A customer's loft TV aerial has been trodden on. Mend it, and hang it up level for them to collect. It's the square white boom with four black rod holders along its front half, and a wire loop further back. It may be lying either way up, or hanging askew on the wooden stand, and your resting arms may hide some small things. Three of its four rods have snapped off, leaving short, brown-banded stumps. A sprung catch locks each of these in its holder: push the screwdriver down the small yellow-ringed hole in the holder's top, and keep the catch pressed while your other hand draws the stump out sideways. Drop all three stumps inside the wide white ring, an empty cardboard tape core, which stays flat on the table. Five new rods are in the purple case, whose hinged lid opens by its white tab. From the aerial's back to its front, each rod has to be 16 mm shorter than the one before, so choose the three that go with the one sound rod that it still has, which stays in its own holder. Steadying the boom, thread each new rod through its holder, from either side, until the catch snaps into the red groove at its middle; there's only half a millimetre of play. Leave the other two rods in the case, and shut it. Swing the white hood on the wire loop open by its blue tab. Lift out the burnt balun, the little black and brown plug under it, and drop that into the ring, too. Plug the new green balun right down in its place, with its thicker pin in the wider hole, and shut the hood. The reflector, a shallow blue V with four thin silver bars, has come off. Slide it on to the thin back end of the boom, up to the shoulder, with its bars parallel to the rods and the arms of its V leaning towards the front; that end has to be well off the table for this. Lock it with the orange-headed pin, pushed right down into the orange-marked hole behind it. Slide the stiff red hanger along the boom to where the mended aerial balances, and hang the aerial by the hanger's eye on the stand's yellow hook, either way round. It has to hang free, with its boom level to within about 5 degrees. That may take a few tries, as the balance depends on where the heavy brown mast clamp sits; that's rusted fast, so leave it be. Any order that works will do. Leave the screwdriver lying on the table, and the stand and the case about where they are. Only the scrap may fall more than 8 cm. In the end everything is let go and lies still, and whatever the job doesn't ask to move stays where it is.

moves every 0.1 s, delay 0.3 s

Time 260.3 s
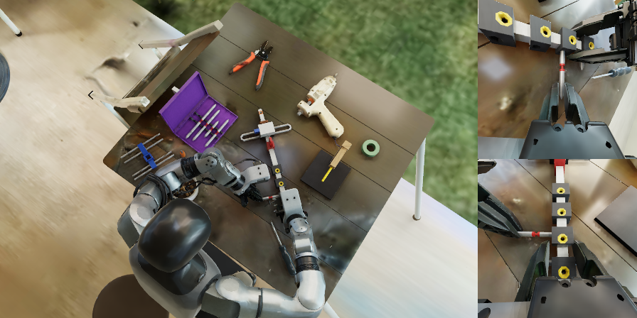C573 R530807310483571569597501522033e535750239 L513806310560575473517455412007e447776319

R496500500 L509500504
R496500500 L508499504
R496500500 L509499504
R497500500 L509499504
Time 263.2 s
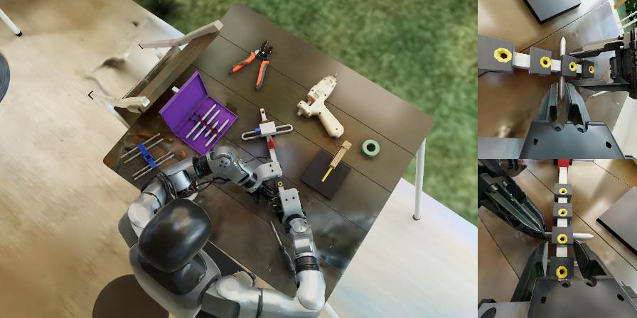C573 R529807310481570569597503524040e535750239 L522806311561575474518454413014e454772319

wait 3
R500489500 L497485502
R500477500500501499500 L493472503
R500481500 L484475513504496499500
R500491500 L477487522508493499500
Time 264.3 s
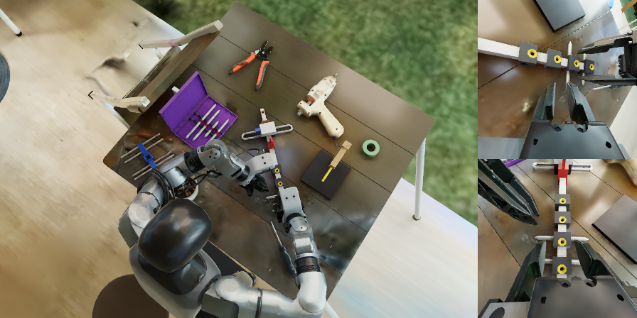C573 R529802310482571568597502523044e535747238 L515800318562577483524461411017e449772321

R504499516498504498500 L477498527511490499500
R505500506499503499500 L475499528511488500500
R504499501 L476499526510489500500
R502498502 L475498525510488500500
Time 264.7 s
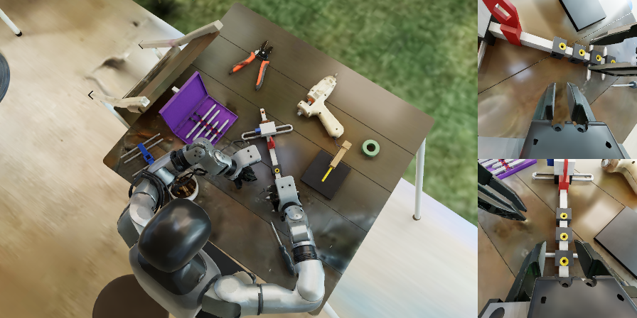C573 R526801318484571568598502521044e535749245 L506800328563578502534475409017e440775322

R501499501 L472498526510486501500
R502499501 L474499525509487501500
R502499501 L473498523508487501500
R502499501 L469500525509485502500
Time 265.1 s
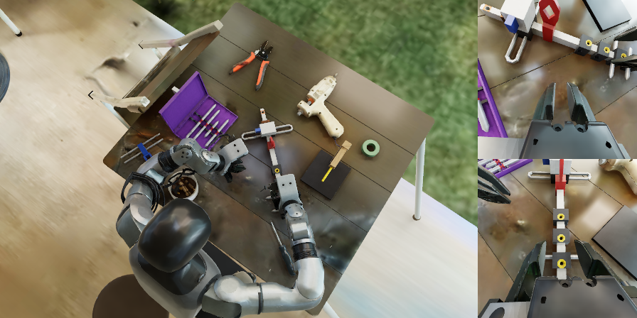C573 R527801318485572568598502520044e535749246 L498801336561577518545486412017e433776322

R501498502 L471500523508486503500
R501498501 L473499521508487502500
R501499501 L474500519507487503500
L474501518506488503500
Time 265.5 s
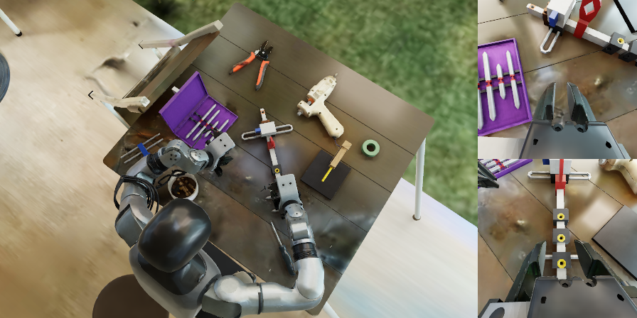C573 R527801318485572568598502520044e535749246 L488801343555576535558495419017e426777320

R502499501 L479501515505490502500
L485501511503493502500
L487500509503494501500
L486501509503494502500
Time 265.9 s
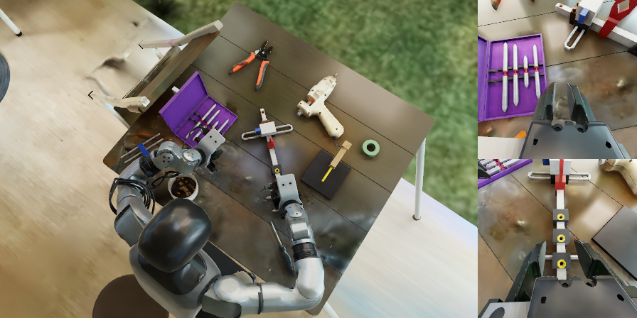C573 R527801318485571568598502520044e535749246 L480801349547575546568502427017e421777318

L486502508503494502500e498505495
L488501508502494502500e499505495
L487502508502495502500
L486502507502495503500
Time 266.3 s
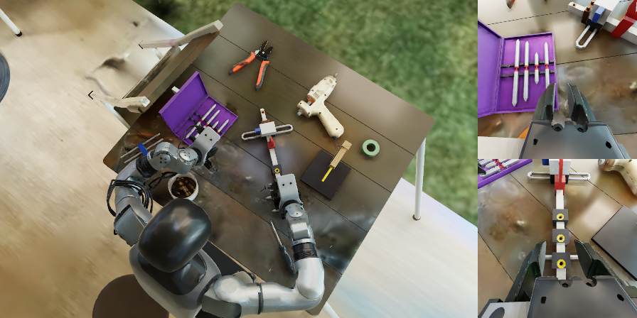C573 R527801318485571568598502520044e535749246 L477801351544574551572505431017e419778317

L489503505502496502500
L492502504501497502500
L492502505501497502500
L493502504501497502500
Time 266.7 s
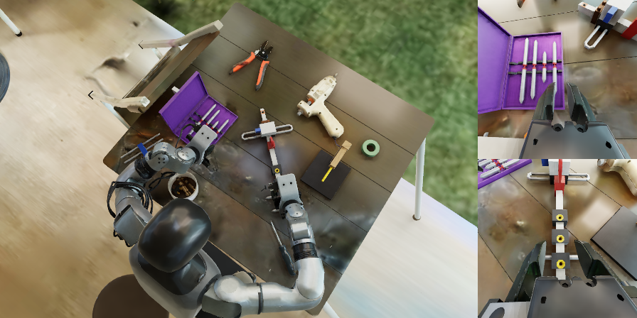C573 R528801318485571569598501520044e535749246 L474801353540573555575507435017e419779316

L493502504
L494502503
L495502502
L495502502
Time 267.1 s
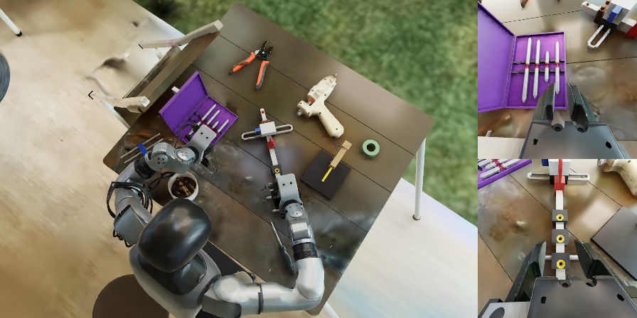C573 R528801318485571569598501520044e535749246 L473801354539573556576508436017e419779316

L495502502
L495502502
L496502502
L496502502
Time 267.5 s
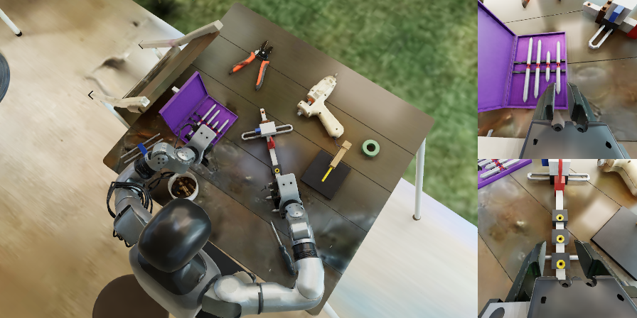C573 R528801318485571569598501520044e535749246 L473801354539573556576509436017e419779316

L495502502
L495502502
L496502502
L496502502
L495503502e497500499
L495504501499499501500e497500499
L494505502e496500499
L494505502e497500499
L494504502
L494503502
L494503502
L495503501
